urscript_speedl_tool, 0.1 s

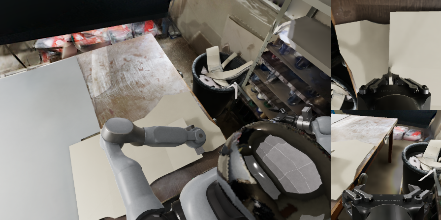R 587 933 582, -54 58 61, 75 1 66, 102. L 161 1023 485, 12 88 46, -89 30 -35, 9. Camera 1119, 0 84 55, 100 0 0

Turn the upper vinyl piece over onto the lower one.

speedl(in_tool([0.000, 0.000, 0.000, 0.00, 0.00, 0.00]), a=5) # right
rq_move(0) # right
speedl(in_tool([-0.083, -0.116, -0.202, 0.46, 0.03, -0.24]), a=5) # left
rq_move(255) # left
